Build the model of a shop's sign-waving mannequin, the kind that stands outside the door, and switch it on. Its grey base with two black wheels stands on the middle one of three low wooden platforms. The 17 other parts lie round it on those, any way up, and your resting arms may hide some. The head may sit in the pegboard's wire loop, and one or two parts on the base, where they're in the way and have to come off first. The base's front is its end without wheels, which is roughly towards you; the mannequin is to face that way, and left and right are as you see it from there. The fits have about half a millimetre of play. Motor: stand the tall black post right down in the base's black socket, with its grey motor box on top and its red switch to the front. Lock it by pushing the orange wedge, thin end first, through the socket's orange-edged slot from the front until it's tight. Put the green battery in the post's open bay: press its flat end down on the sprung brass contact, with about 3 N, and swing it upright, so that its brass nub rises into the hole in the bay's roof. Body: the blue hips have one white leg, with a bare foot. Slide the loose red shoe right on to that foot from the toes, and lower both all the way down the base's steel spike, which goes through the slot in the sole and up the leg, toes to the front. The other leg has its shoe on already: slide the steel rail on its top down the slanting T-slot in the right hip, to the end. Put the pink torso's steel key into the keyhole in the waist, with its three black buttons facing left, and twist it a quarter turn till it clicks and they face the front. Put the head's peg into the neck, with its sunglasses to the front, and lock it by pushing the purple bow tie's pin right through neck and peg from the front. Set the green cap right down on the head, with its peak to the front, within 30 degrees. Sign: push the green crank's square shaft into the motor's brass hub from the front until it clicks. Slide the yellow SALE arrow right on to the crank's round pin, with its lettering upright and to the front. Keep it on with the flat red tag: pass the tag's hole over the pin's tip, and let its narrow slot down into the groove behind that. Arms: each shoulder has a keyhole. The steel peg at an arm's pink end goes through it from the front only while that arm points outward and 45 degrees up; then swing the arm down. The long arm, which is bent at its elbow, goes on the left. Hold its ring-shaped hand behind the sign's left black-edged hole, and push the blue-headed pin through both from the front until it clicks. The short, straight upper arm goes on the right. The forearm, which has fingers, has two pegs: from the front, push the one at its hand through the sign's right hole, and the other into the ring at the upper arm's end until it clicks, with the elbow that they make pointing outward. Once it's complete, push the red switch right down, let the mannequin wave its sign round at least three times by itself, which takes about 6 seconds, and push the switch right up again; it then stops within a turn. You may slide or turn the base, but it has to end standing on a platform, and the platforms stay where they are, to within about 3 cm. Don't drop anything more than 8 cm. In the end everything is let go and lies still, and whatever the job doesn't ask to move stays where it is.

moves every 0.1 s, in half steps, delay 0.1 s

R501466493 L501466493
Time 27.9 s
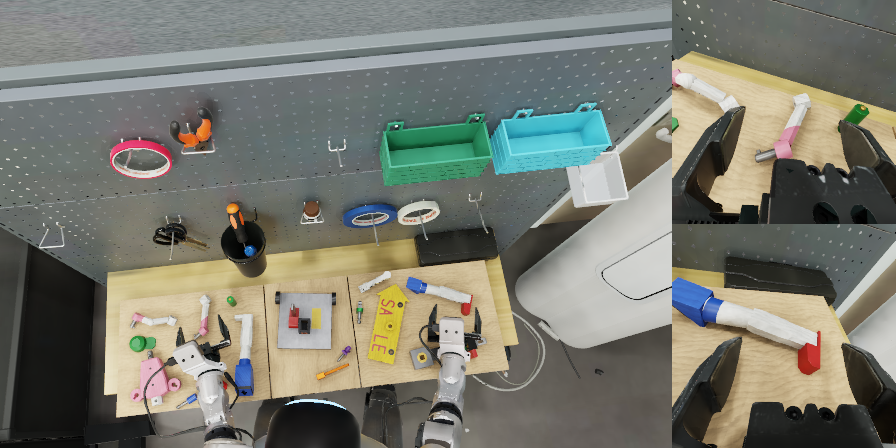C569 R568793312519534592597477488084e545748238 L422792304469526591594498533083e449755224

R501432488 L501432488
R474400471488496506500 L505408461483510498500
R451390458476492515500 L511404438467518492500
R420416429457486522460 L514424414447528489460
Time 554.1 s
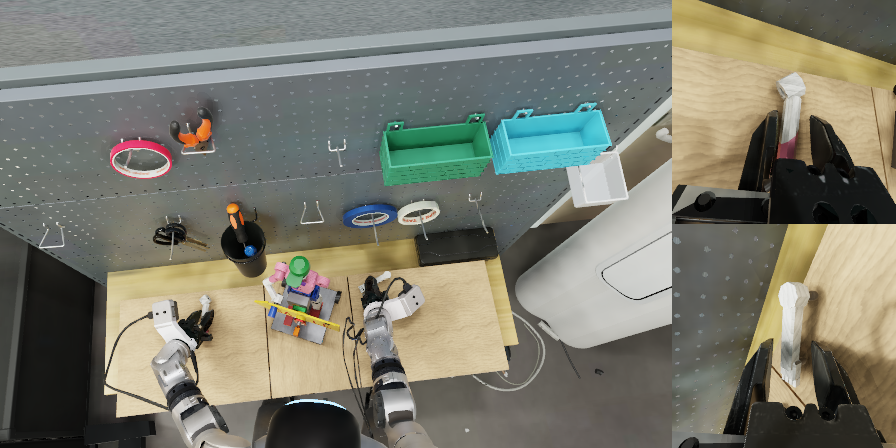C569 R521799328497564577537572441031e526745256 L424802312523563575595468498028e438751246

hold
hold
hold
hold
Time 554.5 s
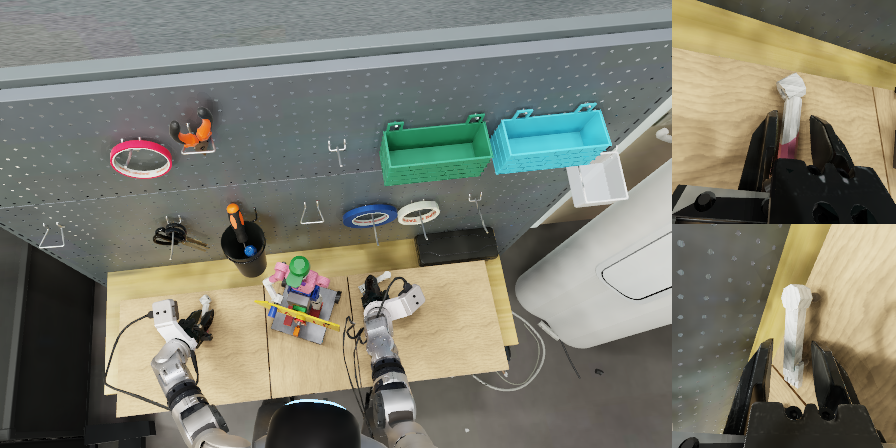C569 R521799328497564576537572441031e526745256 L424802312522563574595469498028e438751246

hold
hold
R500500500500500500469 L500498500502500499471
R500500500500500500469 L500500500502500499471
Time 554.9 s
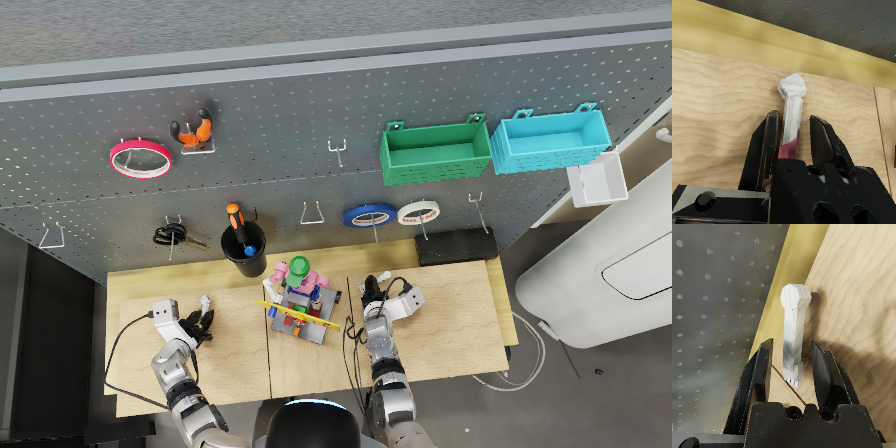C569 R521799328497565576537572441018e526745256 L424802312522563574595469498016e438751247

R500500500500500500483 L500500500502500499484
R500502500499500498487 L499500498499500498486
R500502500499500498487 L499500498499500498486
R500502500500498500487 L499500498499500498486
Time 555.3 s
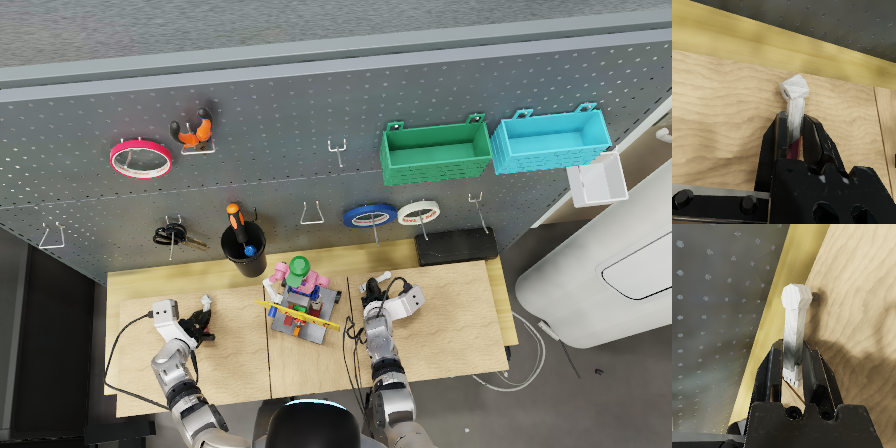C569 R521799328497564576537572441014e526745255 L423802312522563575595469497014e438751246

R501488497 L502486499
R500474496 L500474500
R502448490 L502448499
R498424492 L504434500
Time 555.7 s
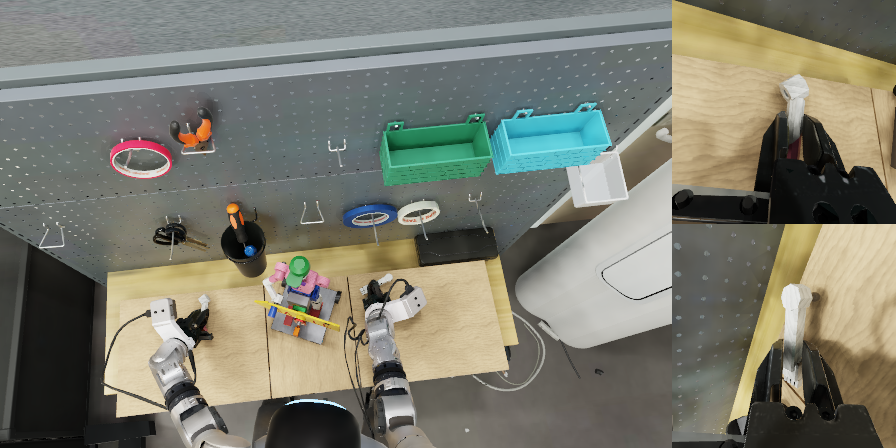C569 R522797326497566575536571439014e527747252 L423799312522564574595470498014e438751245

R495436498 L506450499
R494460505 L505474502
R496486505 L506494499
R496496502 L505498497
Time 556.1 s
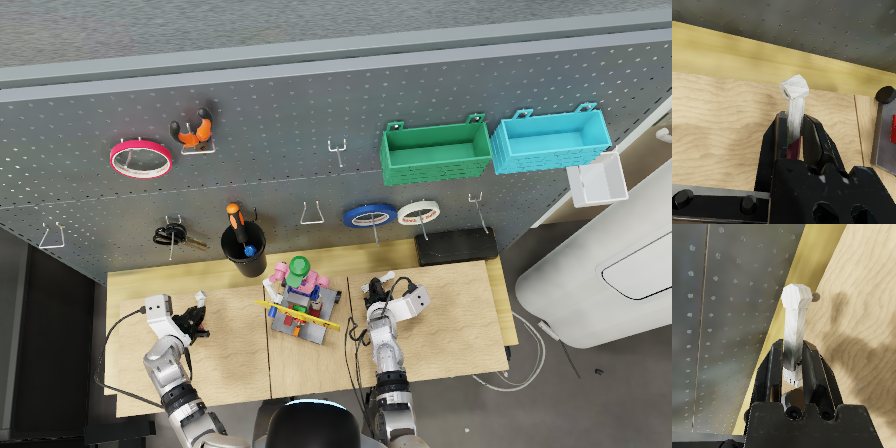C569 R522790325497565576537572441014e527749247 L423793312522564574596471498014e438751243

R498498501 L506498499
L506500499
L504500498
L505500497
L505500497
L504500498
L504500498
L504500498
L504500498
R505502493501484488490 L524482481509516500490
R511504483502466478490 L542464465516534505490
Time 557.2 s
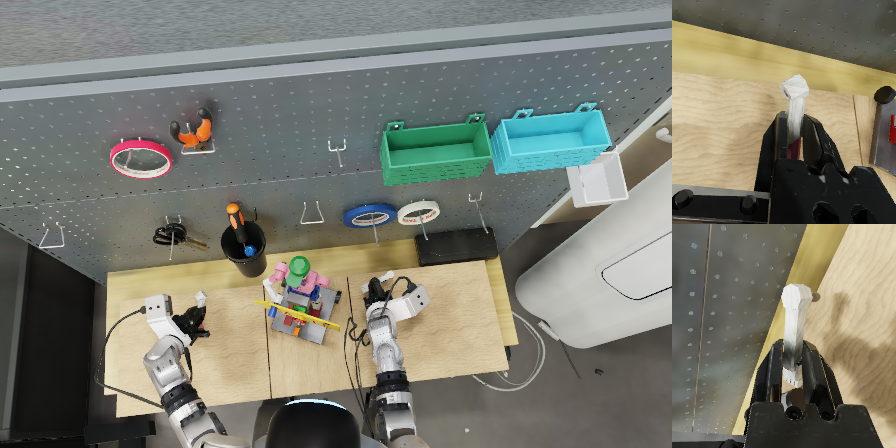C569 R522790325496565576539571442014e529749246 L423793311523563574595470496014e438751240

R517504476503446467490 L567438447529556508490
R512502471504434460490 L586422444538568508490
R511502469504430455490 L596416437539574507490
R511504465504430455490 L598414436542574507490
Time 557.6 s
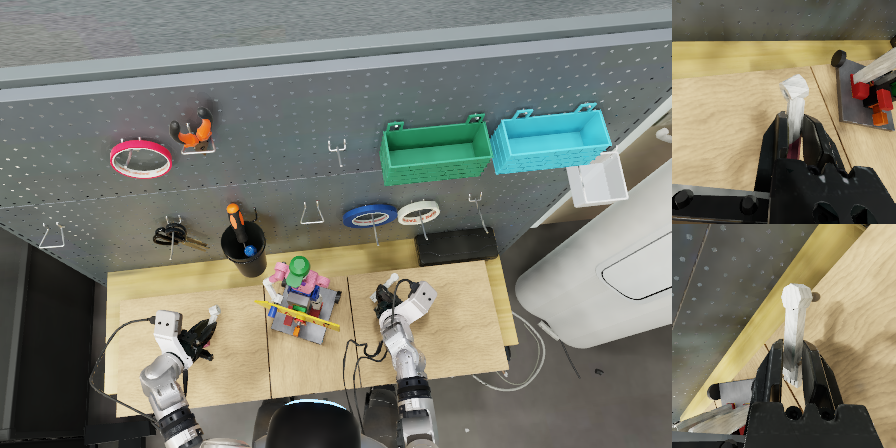C569 R526791321484565574571560463014e539749244 L436782300547553571588478458014e437751229

R514506466505430457490 L596414433541574506490
R518506466505430457490 L591416428542574507490
R520508465504430455490 L590420440541574510490
R521506467504432455490 L585426451542572512490e469476484
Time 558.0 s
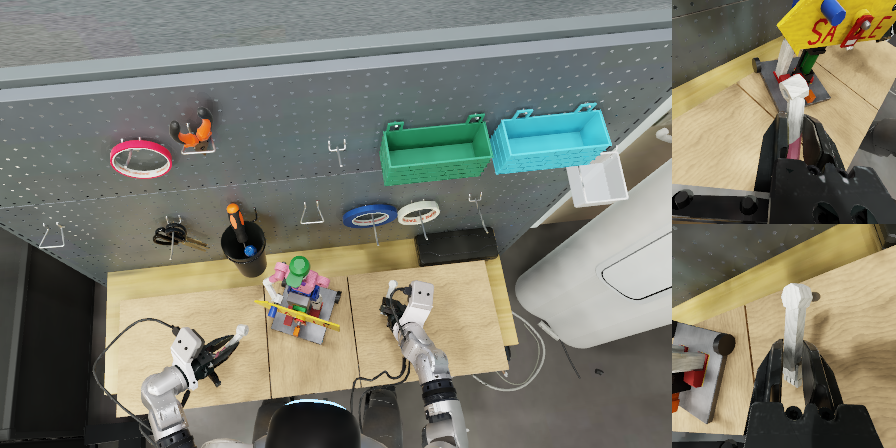C569 R529792314470570565592539501014e550745243 L452769288573541554561496421014e435749222

R523502470506432454490 L582432471543570514490e459476508
R526502471507432456490 L582436480542568512490
R528502472507432456490 L581438492546566510490
R532502475508432455490 L579440491545566513490
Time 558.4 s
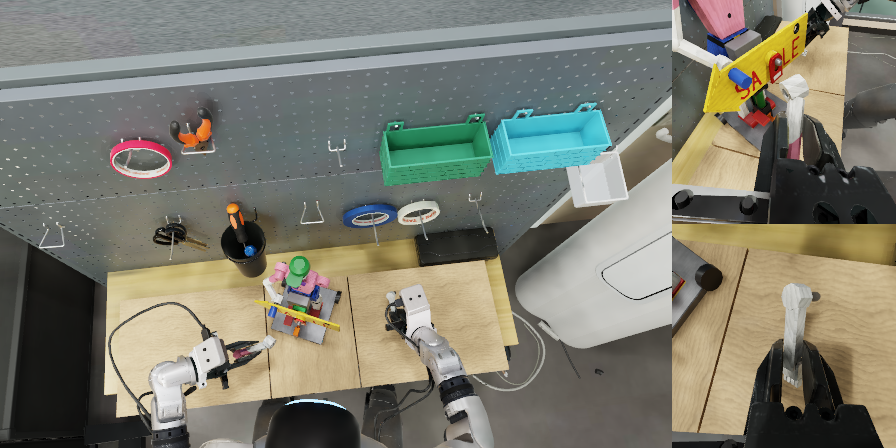C569 R532793308463577552590515541014e558739244 L466757285588537530522523405014e429746227

R533500476508432455490 L574444491543564514490e464476570
R533500476510432454490 L573446489542564516490e463466580
R531500477510432454490 L575446488540566516490
R534500478510432454490 L580444490540566511490
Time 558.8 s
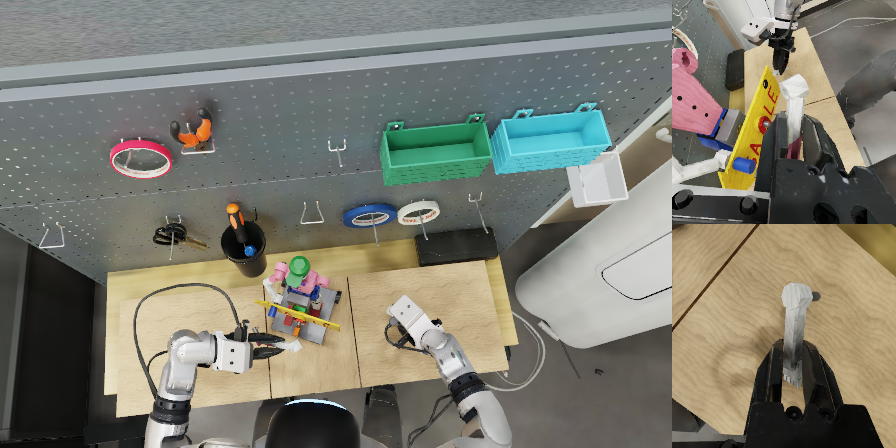C569 R536794302464585539565493575014e563733246 L479747284591542504481550415014e426742241

R535498480510432454490 L562458490531554511490
R536498479510432454490 L546472492522540509490e501464567
R530498484509444461490 L523490497510520506490e488466533
R525496492509456469490 L509496500503508501490
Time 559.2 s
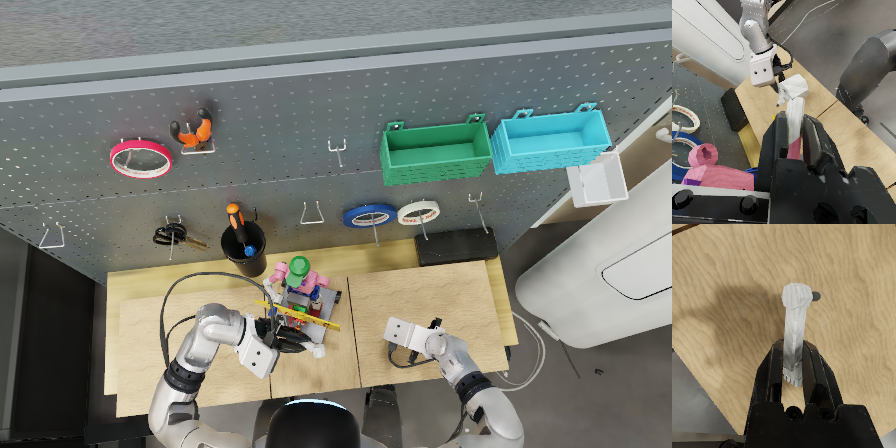C569 R540795296472592528526479594014e566728247 L488741282585550487454560434014e426739253

R517494502509476482490 L504496500
R515492512509490491490 L501492506
R514490518507500496490 L499492507
R515490519505504497490 L499492507
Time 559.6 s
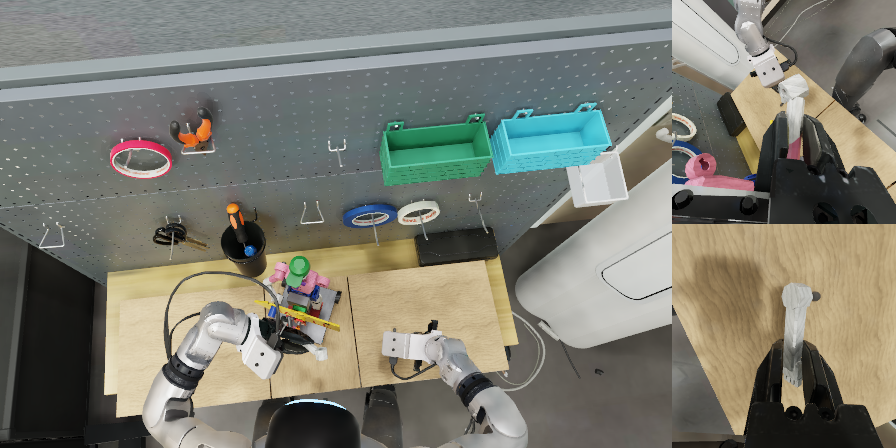C569 R540795294475593526513477596014e567727247 L489742281585550485454560434014e425737255

R516490519505504497490 L499492507
R515490519507504496490 L499492507
R513488520508504498490 L499492507
R513488520508504498490 L499492507
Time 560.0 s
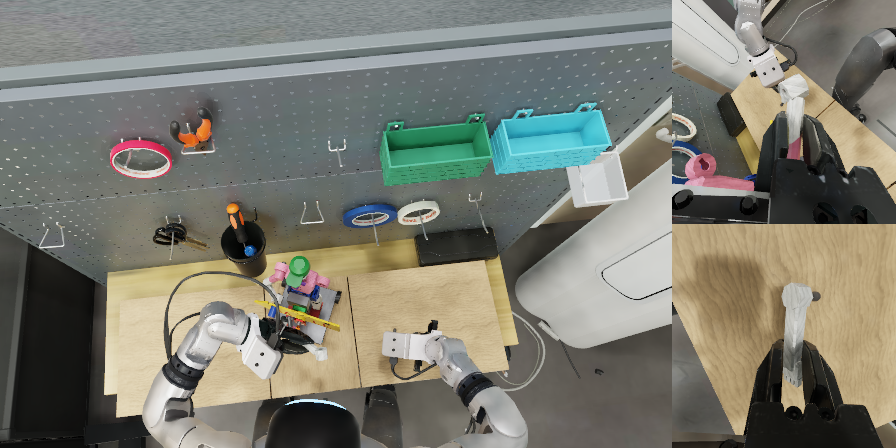C569 R541796293475593525513477597014e567727247 L489742281585550485454560434014e425737255

R515488519508504498490 L499492507
R515490519508504498490 L498494505
R515490519508504498490 L499496503
R515490519505504497490
